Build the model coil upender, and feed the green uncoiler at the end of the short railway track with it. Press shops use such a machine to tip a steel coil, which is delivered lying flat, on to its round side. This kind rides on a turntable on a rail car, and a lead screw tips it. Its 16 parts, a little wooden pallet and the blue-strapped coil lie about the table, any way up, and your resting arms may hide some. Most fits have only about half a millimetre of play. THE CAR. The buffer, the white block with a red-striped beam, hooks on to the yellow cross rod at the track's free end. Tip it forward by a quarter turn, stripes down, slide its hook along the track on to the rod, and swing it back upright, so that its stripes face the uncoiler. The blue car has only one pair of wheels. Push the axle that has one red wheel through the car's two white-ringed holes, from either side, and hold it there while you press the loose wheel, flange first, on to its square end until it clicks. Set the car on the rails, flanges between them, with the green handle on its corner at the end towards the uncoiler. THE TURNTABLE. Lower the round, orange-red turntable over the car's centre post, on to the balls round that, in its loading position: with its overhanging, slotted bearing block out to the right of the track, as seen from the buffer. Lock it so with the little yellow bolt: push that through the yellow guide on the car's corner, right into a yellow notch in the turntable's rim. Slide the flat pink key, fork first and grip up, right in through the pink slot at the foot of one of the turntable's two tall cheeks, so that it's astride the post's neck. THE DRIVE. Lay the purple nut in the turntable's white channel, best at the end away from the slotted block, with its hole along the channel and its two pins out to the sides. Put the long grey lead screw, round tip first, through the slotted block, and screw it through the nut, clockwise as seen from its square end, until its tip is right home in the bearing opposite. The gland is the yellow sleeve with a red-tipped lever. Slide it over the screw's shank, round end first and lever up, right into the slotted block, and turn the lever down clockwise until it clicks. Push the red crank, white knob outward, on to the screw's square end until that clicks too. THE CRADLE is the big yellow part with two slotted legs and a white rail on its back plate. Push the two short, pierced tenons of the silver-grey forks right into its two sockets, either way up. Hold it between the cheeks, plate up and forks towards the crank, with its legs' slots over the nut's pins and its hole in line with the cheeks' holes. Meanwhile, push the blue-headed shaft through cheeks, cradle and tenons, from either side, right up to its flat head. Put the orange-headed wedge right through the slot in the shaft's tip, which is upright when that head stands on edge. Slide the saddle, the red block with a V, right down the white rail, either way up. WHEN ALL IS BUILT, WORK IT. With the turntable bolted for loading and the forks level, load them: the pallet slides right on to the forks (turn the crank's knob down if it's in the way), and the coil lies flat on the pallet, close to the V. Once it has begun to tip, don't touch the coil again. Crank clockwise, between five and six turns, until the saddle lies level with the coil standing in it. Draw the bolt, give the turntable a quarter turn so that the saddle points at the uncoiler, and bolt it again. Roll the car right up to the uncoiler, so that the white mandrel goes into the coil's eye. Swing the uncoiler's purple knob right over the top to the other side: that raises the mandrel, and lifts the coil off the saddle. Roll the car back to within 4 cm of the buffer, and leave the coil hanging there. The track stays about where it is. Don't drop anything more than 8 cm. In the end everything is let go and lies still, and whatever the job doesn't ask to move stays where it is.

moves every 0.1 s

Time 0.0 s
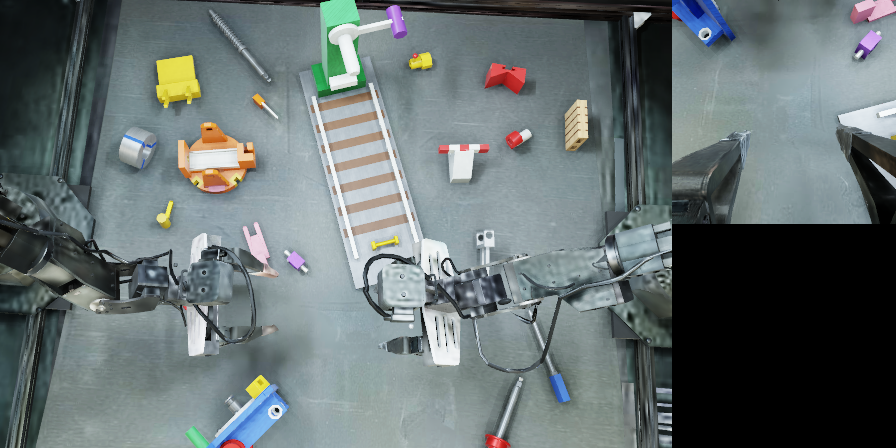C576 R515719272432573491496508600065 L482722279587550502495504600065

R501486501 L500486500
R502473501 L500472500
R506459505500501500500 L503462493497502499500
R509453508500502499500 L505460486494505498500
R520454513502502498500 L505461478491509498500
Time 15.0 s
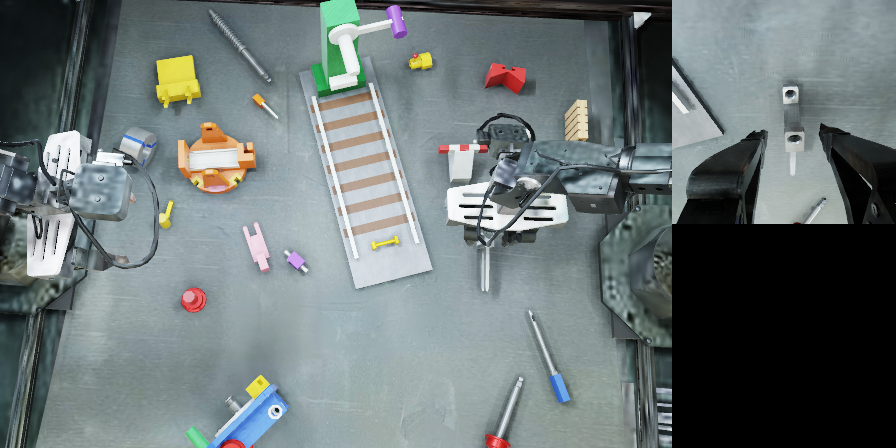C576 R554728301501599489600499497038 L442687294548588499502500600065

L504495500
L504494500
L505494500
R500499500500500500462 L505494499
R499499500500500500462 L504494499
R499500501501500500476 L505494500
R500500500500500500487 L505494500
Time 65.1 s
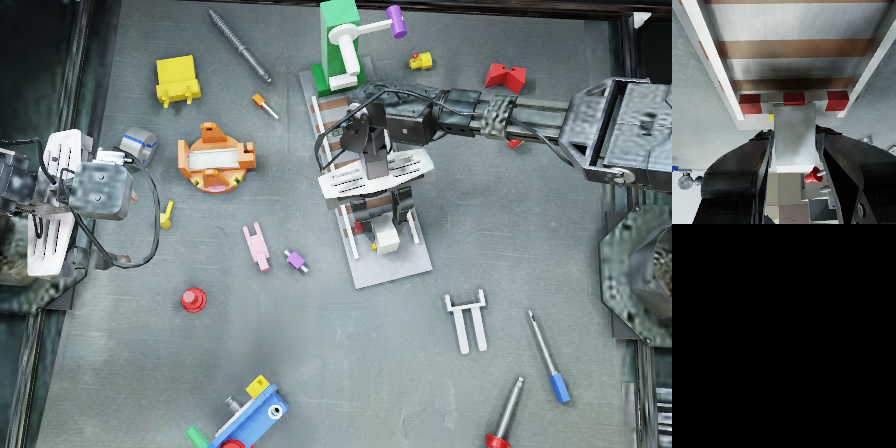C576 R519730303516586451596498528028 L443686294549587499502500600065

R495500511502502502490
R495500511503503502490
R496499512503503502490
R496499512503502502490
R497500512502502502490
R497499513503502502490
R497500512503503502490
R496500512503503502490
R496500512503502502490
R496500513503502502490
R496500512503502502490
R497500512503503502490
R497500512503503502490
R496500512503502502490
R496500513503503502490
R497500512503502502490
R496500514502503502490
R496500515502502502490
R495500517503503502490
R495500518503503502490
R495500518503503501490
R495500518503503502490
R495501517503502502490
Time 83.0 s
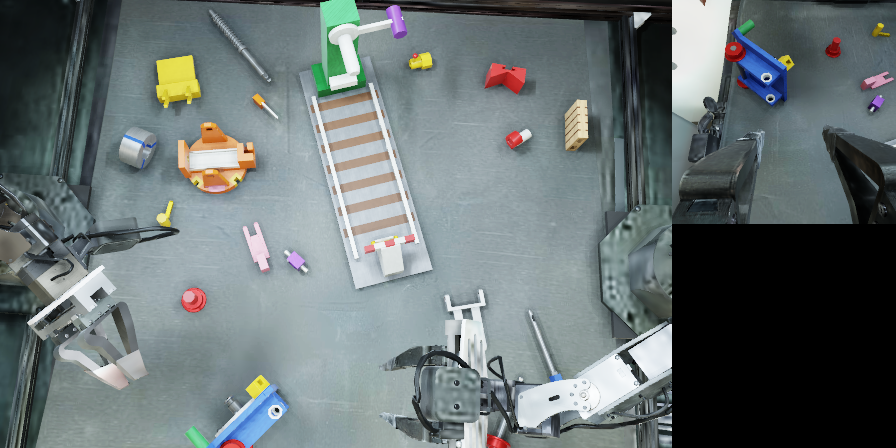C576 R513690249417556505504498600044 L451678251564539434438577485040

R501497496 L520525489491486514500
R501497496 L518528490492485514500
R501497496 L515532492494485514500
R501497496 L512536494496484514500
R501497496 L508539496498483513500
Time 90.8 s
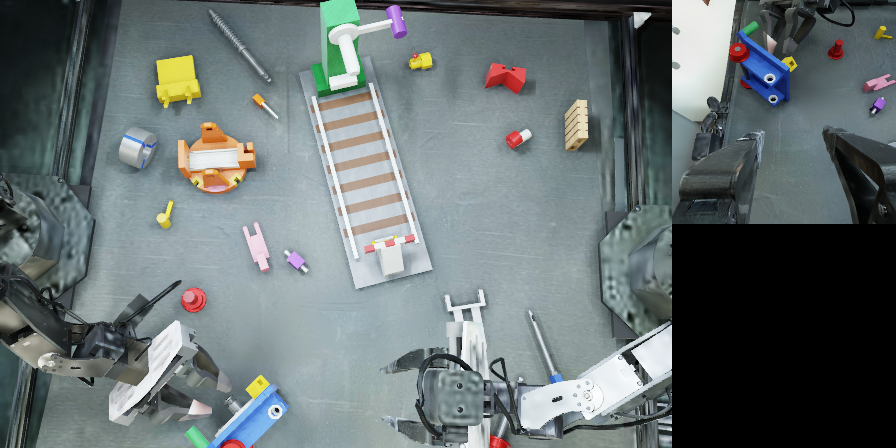C576 R514690249417555503503498600044 L465723247571567477436548440040

L508503498
L509501498
L508502499
L507501499
L505500500
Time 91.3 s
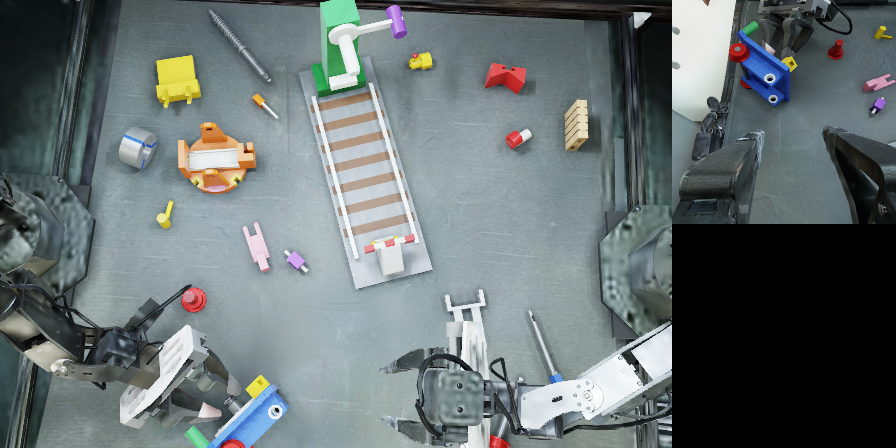C576 R514690249417555503503498600044 L468726246571567477436548440040

L503498500
L502496500
L501496501
L501496500
L502496501
L501496501
L501496501
L501496500
L501496501
L501496501
L502496501
L501496500
L501496501
L501496501
L501496500
L501496501
L501496501
L501497501
L501496501
L500497501
L502495500
L501496501
L500497501
L501496500
L502494500499500498500
L502492501498500497500
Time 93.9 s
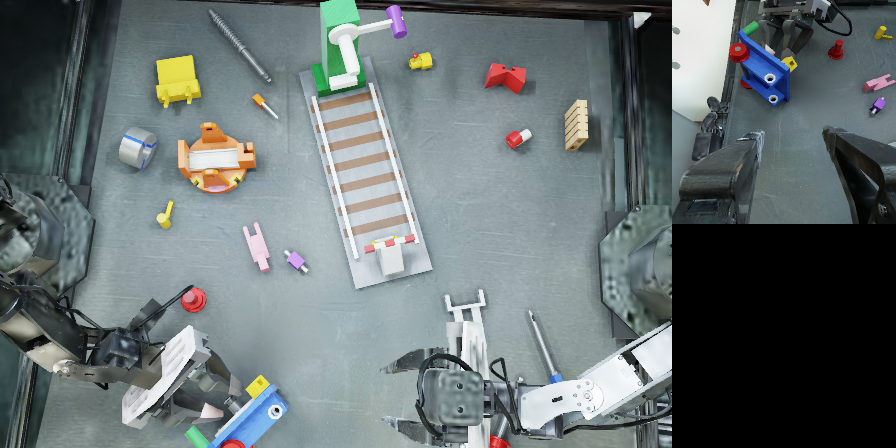C576 R514690248417555503503498600044 L469726246571566477436548440040

L502492501
L500494502
L499497502500500500500
L499499502
L499499502
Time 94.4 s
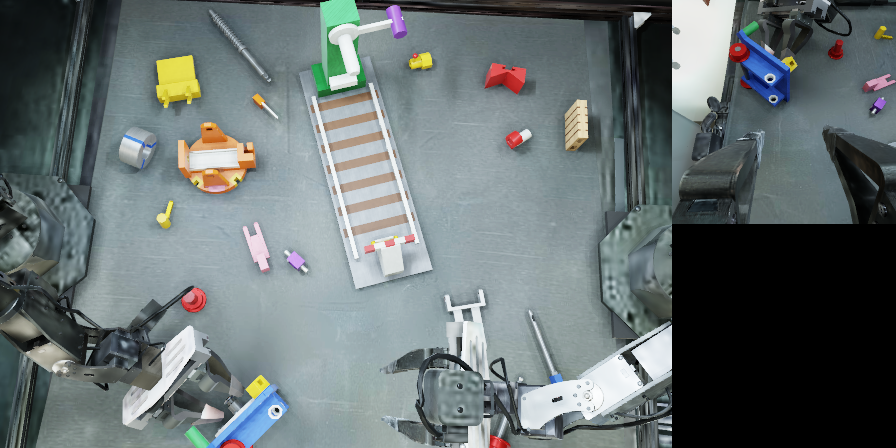C576 R514690248417555503503498600044 L469725245572566476436548440040

L500498502
L499498502
L500499502
L500498503
L499498502
L499498502
L500498503
L500498502
L499498502
L500498503
L500498502
L499498502
L499498503
L499498502
L499498502
L499498502
L500498503
L499498502
L500497502
L500498503
L500498503
L500498503
L499498502
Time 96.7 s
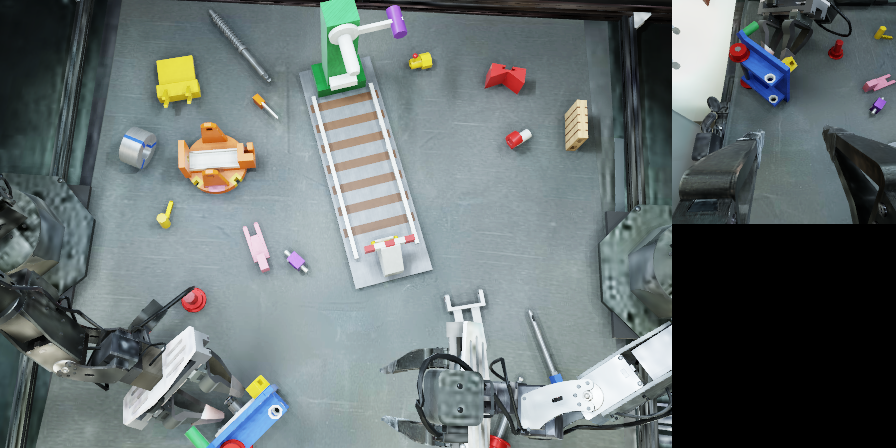C576 R514690248417555503503498600044 L469726245572566476436548440040

L499498503
L499499502500499500460
L500498502500499500460
L499498502500500500474
L499498500500501500485
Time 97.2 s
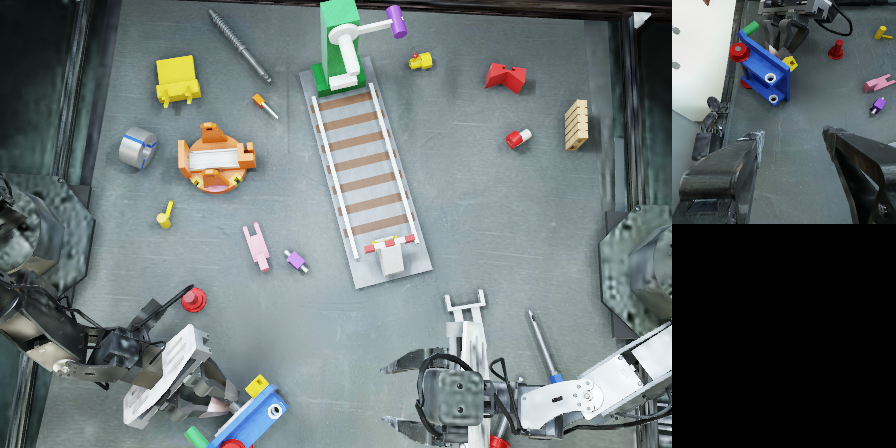C576 R514690248417555503503498600044 L469725246572566477437548439016

L499499500501501500485
L499499500500501500485
hold
hold
hold
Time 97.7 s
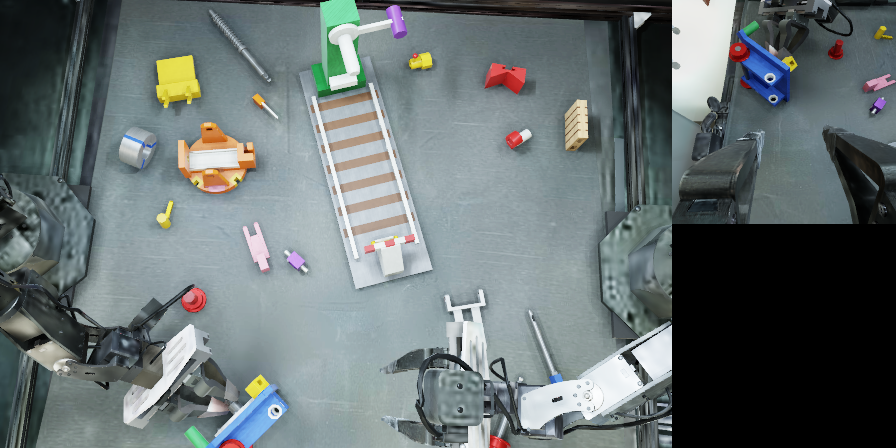C576 R514690248417555503503498600044 L469725246572566476436548439016

hold
hold
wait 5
L501488499
L501478497500501500490
L503471488499504499490
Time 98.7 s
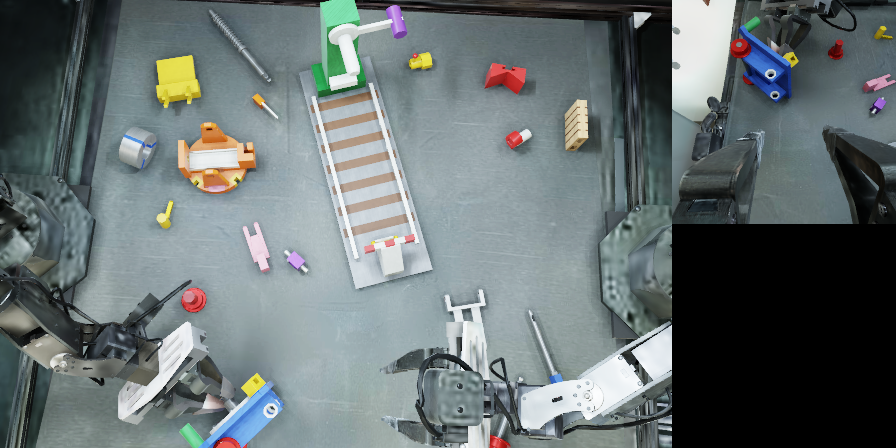C576 R514690248417555503503498600044 L468723247570568477434548443016

L506467477496507497490
L507469465495512497490
L506472457496517496490
L504475452497520496490
L502476451498522496490
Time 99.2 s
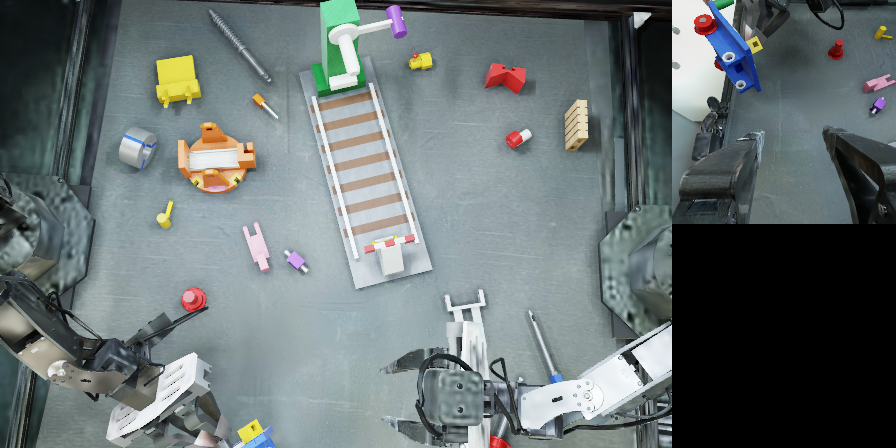C576 R514690248417555503503498600044 L468715233564565460424548456016

L499482453500524497490
L497485455501524497490
L496487460503523498490
L496489464504522498490
L495491469506522498490
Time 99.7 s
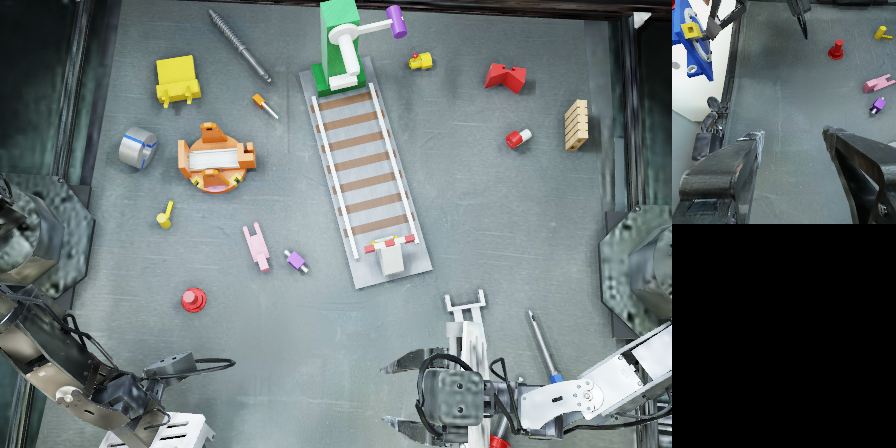C576 R514690248417555503503498600044 L463712217547567443414551489016

L496491474507521498490
L497494480509520498490
L498495483510519498490
L500497489511518498490
L502497492512517498490
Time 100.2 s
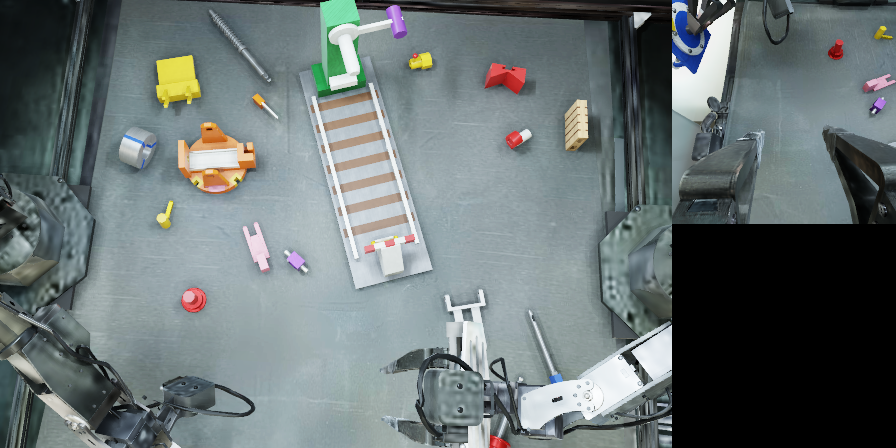C576 R514690248417555503503498600044 L458714211529577443417550525016

L504498497513515498490
L506499500514514497490
L509499505515513497490
L511499508516512497490
L515497513517511497490
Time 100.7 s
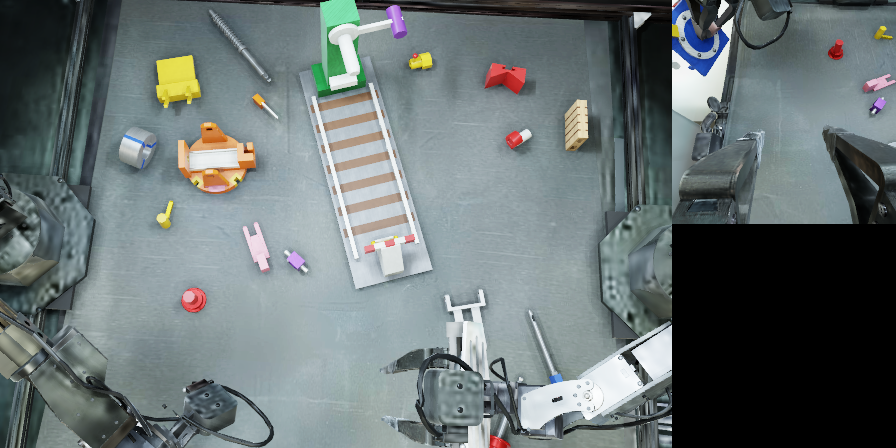C576 R514690248417555503503498600044 L458717214519589460427541555016

L517497516517509496490
L520494519518507496490
L522493521519506495490
L525491524519505494490
L527489526520504494490
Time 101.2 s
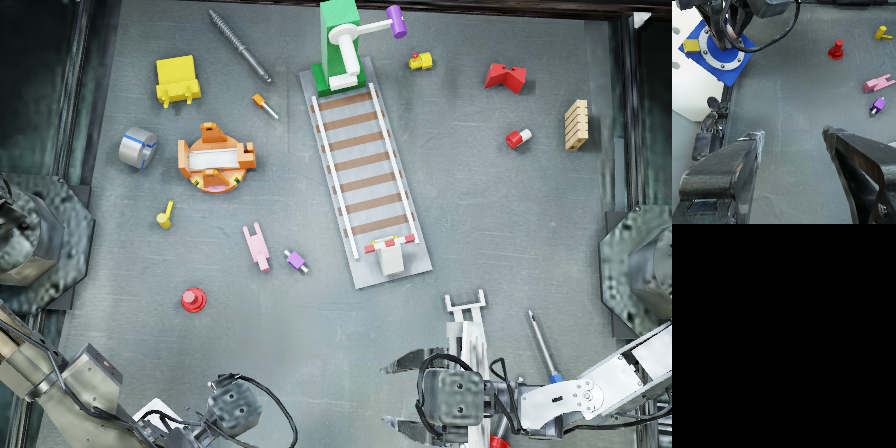C576 R514690248417555503503498600044 L465718225521597486436524573016

L529485528520502493490
L530483529520501492490
L531479529520500491490
L532476530520499491490
L523480519513499493490
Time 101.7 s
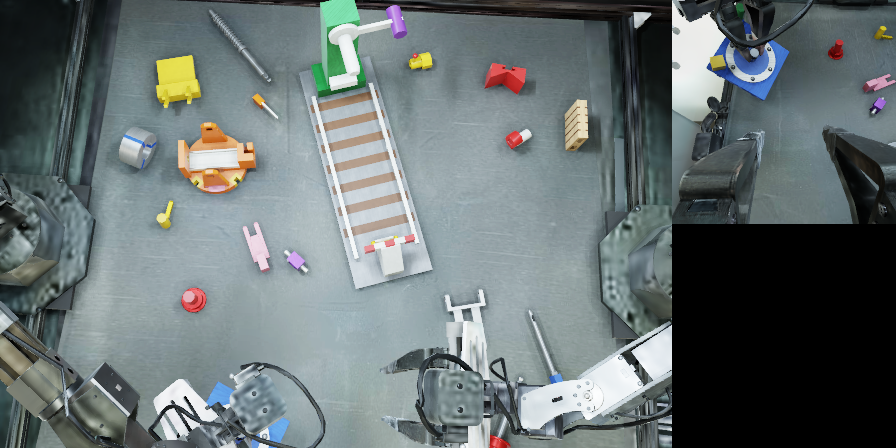C576 R514690248417555503503498600044 L475713238529594516439505579016

L524478520513497492490
L526473523515497491490
L528468528518495489490
L529466530519494489490
L526473526517494489490
